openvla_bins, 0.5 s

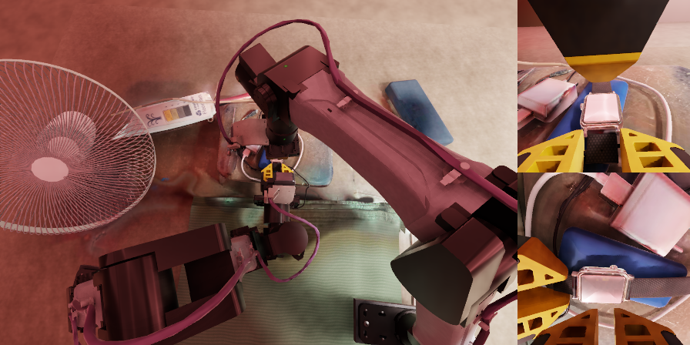R 43 -58 513, 1 22 97, -6 -97 22, 6. L 43 -9 538, 4 -94 35, 100 3 -2, 20. Camera 544, -3 -26 -96

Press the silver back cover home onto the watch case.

150 125 101 97 103 189 15 128 125 118 128 129 128 25
